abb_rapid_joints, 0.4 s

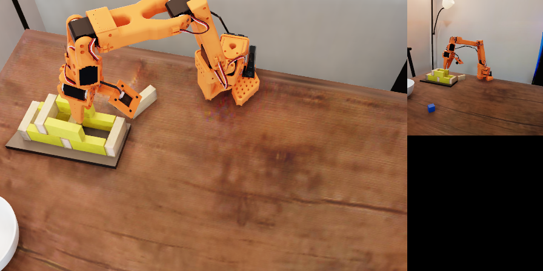R joints 53 14 -18 84 53, 152 -197 96, 9 -14 -99, -99 6 -10, 22. Camera 529 74 700, -52 -11 -84, -21 98 0
MoveAbsJ [52.8,13.8,-17.6,83.8,53.0], vmax, fine, tool0;
g_MoveTo 21.9;

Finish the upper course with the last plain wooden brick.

MoveAbsJ [58.9,-6.8,14.7,76.6,85.2], vmax, fine, tool0;
g_MoveTo 21.7;
